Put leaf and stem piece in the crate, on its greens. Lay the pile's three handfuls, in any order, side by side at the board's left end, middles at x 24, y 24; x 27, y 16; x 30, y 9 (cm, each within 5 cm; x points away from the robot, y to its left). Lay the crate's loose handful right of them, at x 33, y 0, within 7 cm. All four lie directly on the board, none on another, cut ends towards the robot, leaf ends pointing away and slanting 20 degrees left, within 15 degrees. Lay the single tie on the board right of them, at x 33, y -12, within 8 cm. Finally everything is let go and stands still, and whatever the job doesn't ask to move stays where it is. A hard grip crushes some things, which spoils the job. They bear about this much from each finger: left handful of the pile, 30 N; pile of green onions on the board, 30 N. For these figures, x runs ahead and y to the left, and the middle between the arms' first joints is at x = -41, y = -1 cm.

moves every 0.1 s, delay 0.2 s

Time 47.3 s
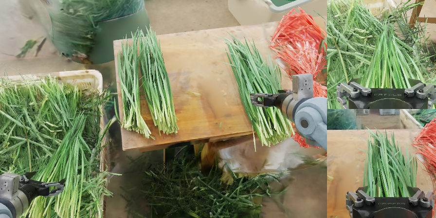C562 R579709379489574567599500516090e627627250 L411744319512579560598500481103e363608243

R502524504e493502510
R501519503e494499509
R502508503500499499460
R502501502500500499460
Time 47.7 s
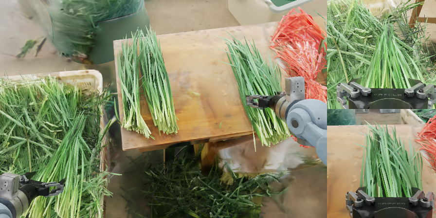C562 R579717380489574566599500515090e624629254 L411744319512579560598500481103e363608243

R501498501500500500460
R500499500500500500460
R501499500500500500460
R501499501500500500460
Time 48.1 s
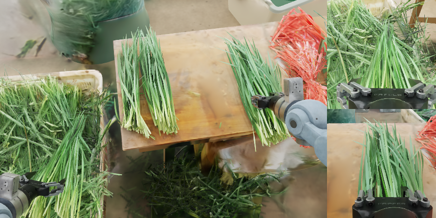C562 R579719381489574566599500516048e624628255 L411744319512579560598500481103e363608243

R501499501500500500460
R501499501500500500460
R494486502 L500505509
R486474503 L501511519
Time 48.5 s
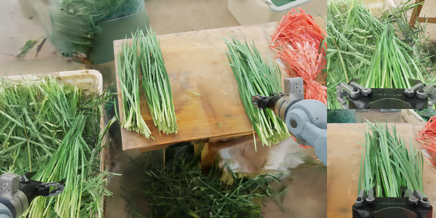C562 R579719381489574566599500516048e624628255 L411744319512579560598500481103e364609244

R462471510 L501518518
R443478513 L500524510
R428490512 L499525501
R431495513 L498522498
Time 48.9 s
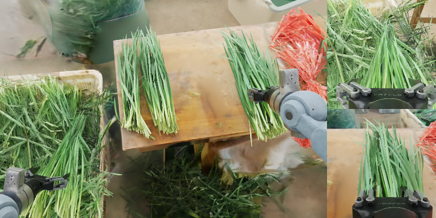C562 R567711384491575566599500515048e620627260 L412750325512578561598500481103e365614249

R435499514 L498511499500500501460
R436500513500501501490 L498503499500500501460
R436500513 L499500500500500500460
R436500514 L500499500500500500460
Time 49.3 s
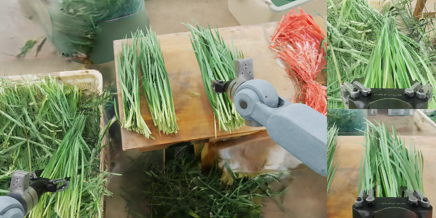C562 R540710390490575566599500515048e606631273 L411756324511579561598501481081e366618252

R445502512 L500499501500500500460
R454504511 L500499501500500500460
R470512508 L501499500500500500460
R480517506 L501499500
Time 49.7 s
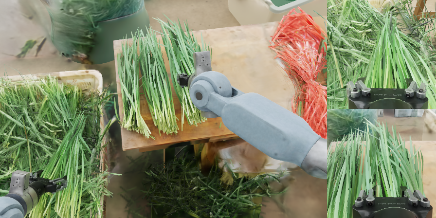C562 R518710394489575566599500516048e591634282 L411756324511579560598500481079e366618252

R492521503 L500500500
R494520502 L500500500
R497512501
R498504500
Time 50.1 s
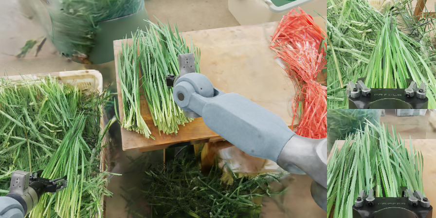C562 R511717397490574566599500515048e582637285 L411756324511579560598501481078e366618252

hold
hold
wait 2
R499499500501500500522 L501486501
R499499500500500500522 L502472501
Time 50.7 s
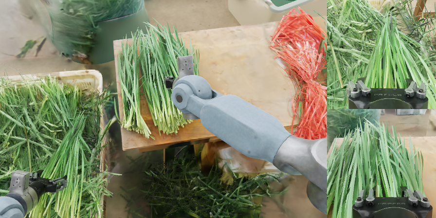C562 R511718397490575566599500515048e581638285 L411756324511579560598501481078e365616251

R500486496500500500519 L505451505
R501472492500500500506 L509438506
R518465489500502500496 L510431508
R535467485499503500495 L513431508
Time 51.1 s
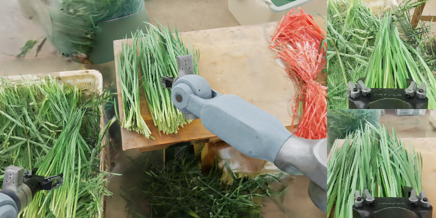C562 R511715396490574566599500514068e583637285 L411743324510580559598501481078e364610244

R554483483498504499488 L519433512
R559494484498504500490 L525434516e503481478
R562502483497505500485 L536441523503500499490e501495496
R563502483497505500489 L543450525502499500490
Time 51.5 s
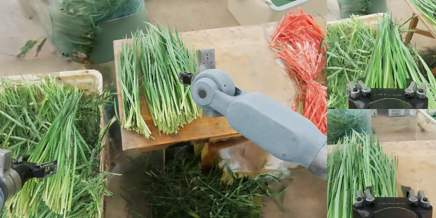C562 R530705389495576565600500508057e599632278 L417714327510580559598500482078e363600230

R562501483497505500485 L554463529501499499490
R563501484497505500489 L557470535502498499490
R562502484497505500485 L560482535502498499490
R563504484497505500489 L561489535502498499490
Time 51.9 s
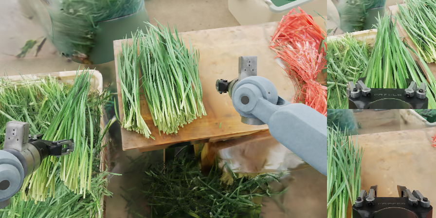C562 R557705382499579562600501500040e614629266 L435700337507580560599501487078e364607240

R562511484498505500489 L559494536502497499490
R562517484498505499494e522491473 L557495537502497499490
R559528481497504499500e518494475 L557496537501497499490
R558530483498503499500 L556496537501497499490e547539558
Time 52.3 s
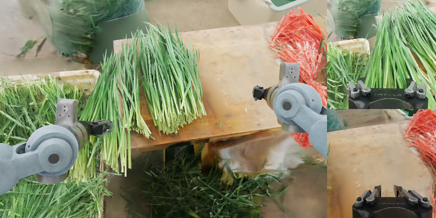C562 R582709375503580559600501493027e624627255 L459698350505579561600501491078e374625268

R553531485498503500500 L556496537501496499490e552534553
R547532484498503500500 L555499535500496499490
R534523489 L555498536500496500490
R525518491 L554497537501496500490
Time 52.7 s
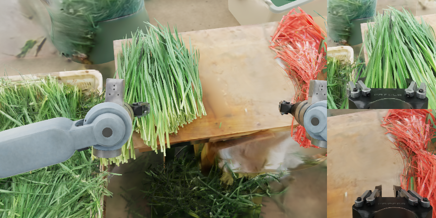C562 R602720370505581558599501490026e629626247 L483697363503579561600500495078e395637290

R511509496 L554498536501496500490
R506505496 L552498536501496500490e561494533
R501502498e499492504 L553498537500495500490e562489529
R501502498e499490505 L552497538501495501490
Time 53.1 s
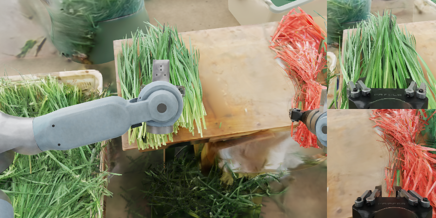C562 R608723368506581558599500489026e630626244 L506697375501579561600500499078e420641304

L552499537501495500490
L551502536500495500490
R500503498 L541521532500496501490e560495505
R500502498 L532538527501497501490e552502498
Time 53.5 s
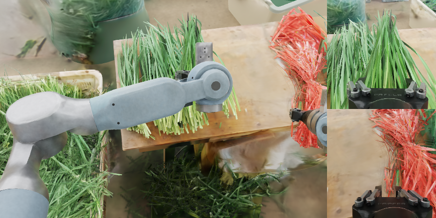C562 R608723368506581558599500489026e630624245 L530697388497579561600500505078e445639311

L512549517500497502490
Re499491505 L503550508
Re499491505 L498540504
L499530501
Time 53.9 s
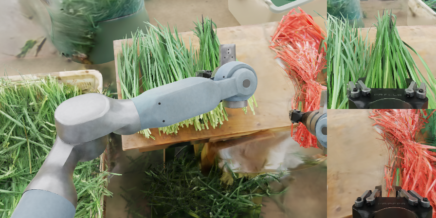C562 R608724367506582557599501489026e630624245 L540714395496579561600500507078e462641310

L500521502
R500502499 L499520501
L498511501
L499503500
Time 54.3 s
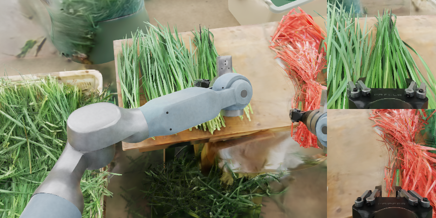C562 R608724367506582557599500489026e630622246 L540724395495579561600500507078e465645308

hold
hold
hold
hold
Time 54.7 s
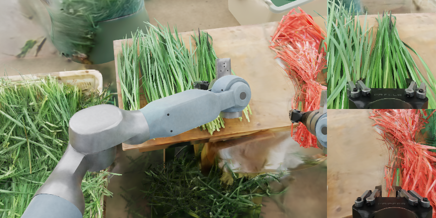C562 R608724367506582557599500489026e630622247 L540725395495579561600500508078e466646307

R502500503500503500500
R503501505499505500500
R502501505500504500500
R503503504500504500500
R504504504499505500500
R502503504500504499500
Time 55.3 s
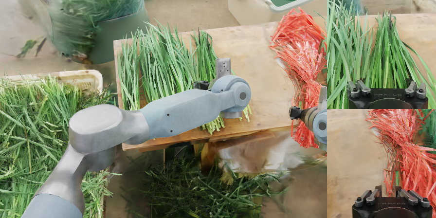C562 R609724369510582557598501483026e629623249 L539725395495579561600501508078e466646307

R503502504500504499500
R503504503499505500500
R503503504500504500500
R503503504500504500500
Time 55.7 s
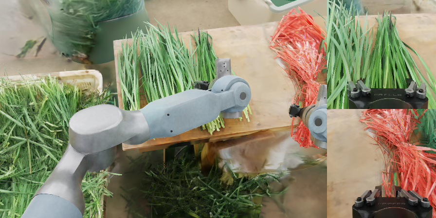C562 R610725371513582556597500476026e627624251 L539725395495579561600501508078e466646307

R504504504499505500500e494499509
R502502505500504500500e495498508
R505501505500504499500
R506502505500506499500
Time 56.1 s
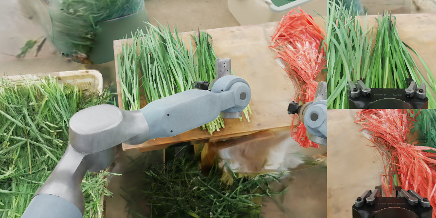C562 R610725373516582555596501471026e625625254 L540725395495579561600501508078e466646307

R503502504500504500500
R502503503500504500500
R505504504500505500500
R501503504499504500500
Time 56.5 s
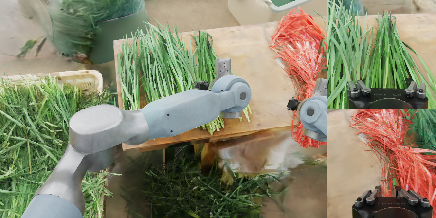C562 R613726375520582554593500464026e623625257 L540725395495579561600501508078e466646307

R502505501
R502507499
R501510498
R501510498
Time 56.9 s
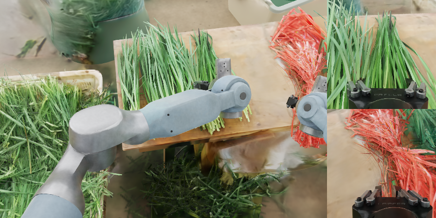C562 R613727377522582553592500461026e622626259 L540725395495579561600501508078e466646307

R500510498
R501511498
R500500500500500500500
R500500500
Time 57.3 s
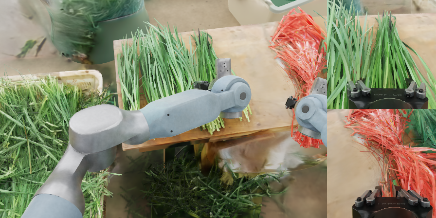C562 R613728378522581554592501461026e621627259 L540725395495579561600501508078e466646307

hold
hold
R500503499500500500487
R500505499500500500487
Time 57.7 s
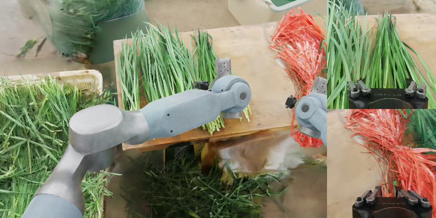C562 R613728378522582554592500461026e621627259 L540725395495579561600501508078e466646307

R500505499500500500478
R501504498500500500484
R501504497500500500493
R501503497499500500495
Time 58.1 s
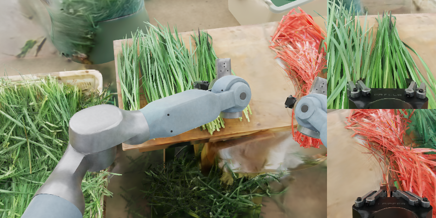C562 R612729378522581554592501461007e621627259 L540725395495579561600501508078e466646307

R501503497499500500495
R501503497499500500495
R501491498
R501479498
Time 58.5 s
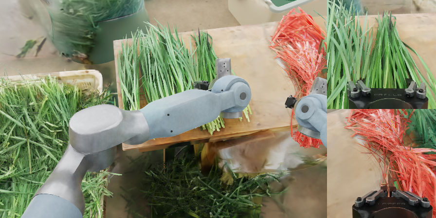C562 R613729378522581554592501461006e621627259 L540725395495579561600501508078e466646307

R500480502
R498488505
R498497501
R499498501
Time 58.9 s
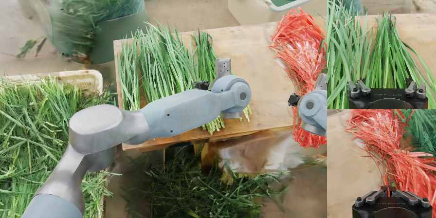C562 R613724378522582553592501461006e622625258 L540725395495579561600501508078e466646307

R500498501
R501498501
R500498501
hold
hold
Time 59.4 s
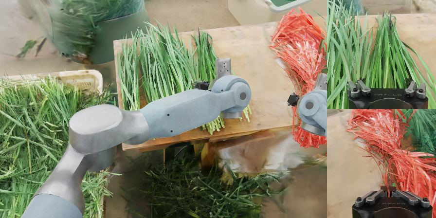C562 R613724378522582553592501461005e622625258 L540725395495579561600501508078e466646307

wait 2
L500500500500500500522
L500500500500500500522
L501487497500500500519
L501475494500500500506
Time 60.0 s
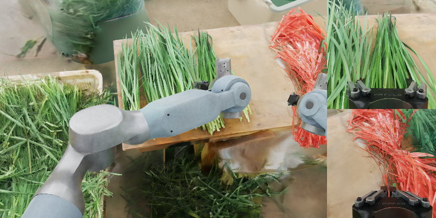C562 R613724378522582554592501461005e622625258 L540725395495579561600501508093e465645308

R487499504500495499495 L502456490
R473498508500489499495 L501446486
R451499514500481500495 L484454482502503499500
R442499516499477500495 L466468477503505499500
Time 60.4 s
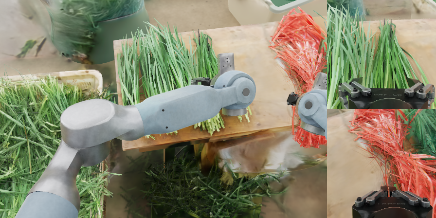C562 R608723380519581555595500468005e621625260 L539710391494579561600501509099e458642310

R442499516499477500495 L449484474502505500500
R448498516500478499495 L452488471502507499500
R463505511499485499495 L449491471502506500500
R474511508499492500495 L449491471502506500500e435486484
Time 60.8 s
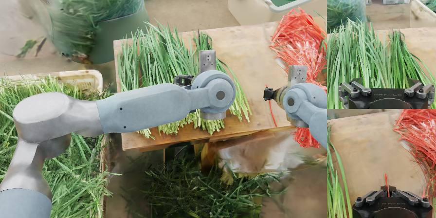C562 R584722387499581558600500502005e616624266 L520700383499576565600500502099e436638310

R484515505500497500496 L456493474501506500500e444484483
R488519502 L461492478501505500500
R494515499 L474495484501503500500
R499507499 L482497489
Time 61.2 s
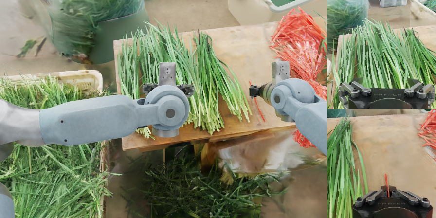C562 R575726390495581558600500509005e612625270 L501697374503575566600500495099e413634304

R502502499 L493500493
R501502499e498495503 L497501498e496494499
R501502499e498495503 L499502499e498494500
hold
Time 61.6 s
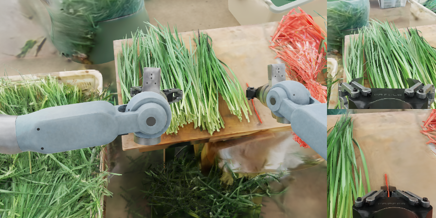C562 R576728390495582558600500508005e611626271 L497696371504574567600500494099e406632301

hold
hold
hold
hold
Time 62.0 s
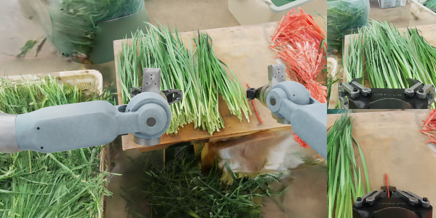C562 R575728390495582558600500509005e611625271 L497696371504574567600500494099e406632302

R500500500500500500526
R500499500500500500526
R501485494500500500521
R503471488500500500506
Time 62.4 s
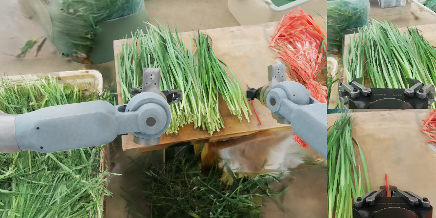C562 R575728390495582558600500509025e612623270 L497696371504574567600500494099e406631302

R505458483
R503452479e523469480
R501461483e516472485
R500473488
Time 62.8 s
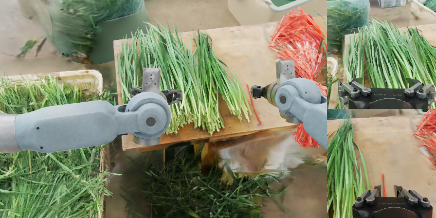C562 R578713383496582557600500508030e617617266 L497696371504574567600500494099e406631302

R500490492
R500497497
R500501498
R500501498
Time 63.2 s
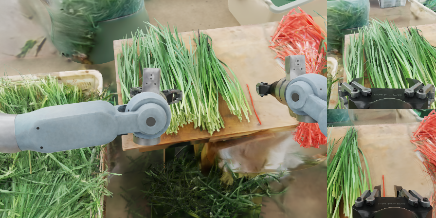C562 R578706381495581558600500508030e621611262 L497696371504574567600500494099e406631302

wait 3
R501513493500499500500
R501524486
R500538478499498500500
R498541476499497500500
R498534480499498500495
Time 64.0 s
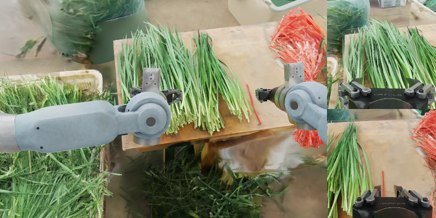C562 R578712378495581558600499510030e622613261 L497696371504574567600500494099e406631302

R499524486499499500495
R498510494
R499504497
hold
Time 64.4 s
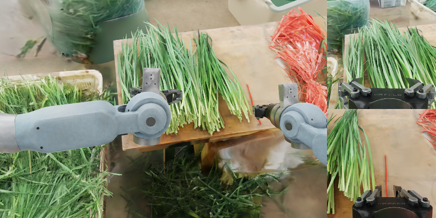C562 R578724371494582557599499512026e623617259 L497696371504574567600500494099e406631302

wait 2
R500503502
R500505504
R500504504
R500504503
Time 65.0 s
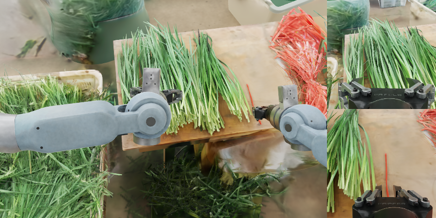C562 R578725371493582557599499512026e623618259 L497696371504574567600500494099e406631302

R501505504
R500505504
R501506502
R500507501
